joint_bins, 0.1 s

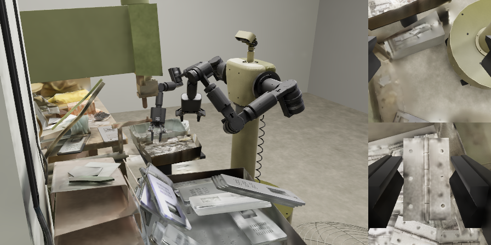R joints -34 52 33 -85 76 71 -39, 507 -223 0, 23 44 -87, 95 -28 11, 37. L joints -152 -87 120 -89 -78 113 40, 414 130 236, -19 -57 -80, -95 32 -1, 72. Camera 987 1613 802, -32 -88 -34, -94 34 0

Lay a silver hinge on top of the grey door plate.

132 138 140 146 110 128 141 84 128 128 128 128 128 128 128 237
